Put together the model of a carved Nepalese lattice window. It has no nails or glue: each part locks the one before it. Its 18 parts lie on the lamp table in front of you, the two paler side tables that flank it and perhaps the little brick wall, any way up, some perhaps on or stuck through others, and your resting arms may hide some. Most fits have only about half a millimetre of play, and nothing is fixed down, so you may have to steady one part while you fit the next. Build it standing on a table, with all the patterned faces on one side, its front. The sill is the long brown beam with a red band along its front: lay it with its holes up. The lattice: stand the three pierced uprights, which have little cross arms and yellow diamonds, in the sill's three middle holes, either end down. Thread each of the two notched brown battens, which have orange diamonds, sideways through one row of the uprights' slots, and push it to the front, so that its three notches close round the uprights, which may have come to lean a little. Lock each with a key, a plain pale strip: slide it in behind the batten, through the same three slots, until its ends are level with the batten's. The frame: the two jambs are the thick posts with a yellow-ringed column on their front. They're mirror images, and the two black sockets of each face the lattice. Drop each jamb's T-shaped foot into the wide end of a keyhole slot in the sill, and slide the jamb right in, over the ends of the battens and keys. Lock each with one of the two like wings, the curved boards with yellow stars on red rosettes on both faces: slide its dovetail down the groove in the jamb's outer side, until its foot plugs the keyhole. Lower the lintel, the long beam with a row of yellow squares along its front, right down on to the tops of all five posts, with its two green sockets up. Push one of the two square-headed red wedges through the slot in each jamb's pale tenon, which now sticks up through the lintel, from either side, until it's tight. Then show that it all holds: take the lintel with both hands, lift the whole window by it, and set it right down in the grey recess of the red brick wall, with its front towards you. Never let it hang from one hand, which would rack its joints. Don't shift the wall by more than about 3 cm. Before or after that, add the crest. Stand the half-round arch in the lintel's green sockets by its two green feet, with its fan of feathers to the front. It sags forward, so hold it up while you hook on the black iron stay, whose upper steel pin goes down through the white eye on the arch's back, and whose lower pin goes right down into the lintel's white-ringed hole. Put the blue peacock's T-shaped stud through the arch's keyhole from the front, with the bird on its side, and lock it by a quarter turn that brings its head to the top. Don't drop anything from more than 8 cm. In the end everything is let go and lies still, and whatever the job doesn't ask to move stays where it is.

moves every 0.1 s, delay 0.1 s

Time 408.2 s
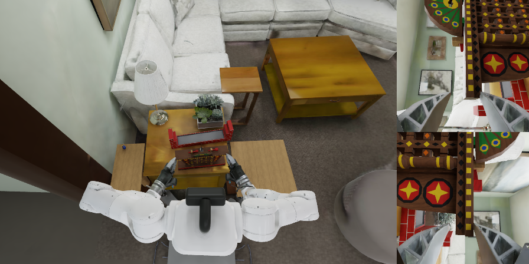C560 R547801379455500589499400500037e616734292 L466797370545506589501600493037e395724298

R500499502 L498505502503498500500
L499504502502498500500
L498504503503498500500
L499504502503498500500e503512494
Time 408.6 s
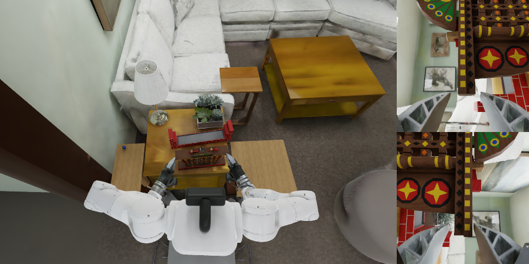C560 R547801380455500589500400500037e616734292 L465799371541502591500600498037e398728299

L498504501e502510492
L497503500
L498501500
hold
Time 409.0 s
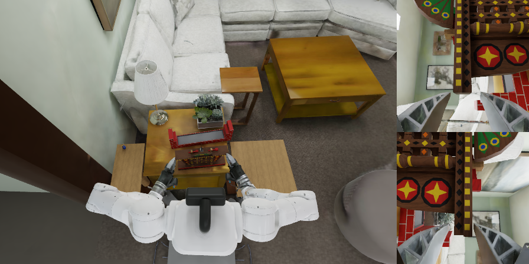C560 R547801380455500589500400500037e616734292 L465800371540500592500600500037e398731298

hold
R497499506 L505498506501499500500
R494498512 L509497511
R494497511 L509497510
R495498509 L506497509
